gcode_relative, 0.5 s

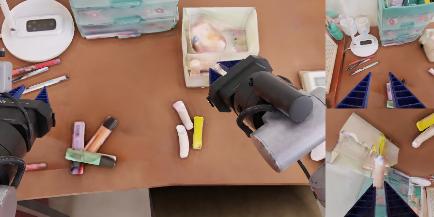R 480 -129 140, 65 17 -74, -49 84 -23, 17. L 438 207 224, 80 -15 -58, -19 -98 0, 37. Camera 141 16 873, 34 -4 -94, -11 -99 0

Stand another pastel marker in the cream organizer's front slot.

T1 G91 G1 X31.6 Y-13.7 Z4.9 A17.7 B8.6 C-28.6 S11.7
T2 G91 G1 X0.0 Y0.0 Z0.0 A0.0 B0.0 C0.0 S35.8
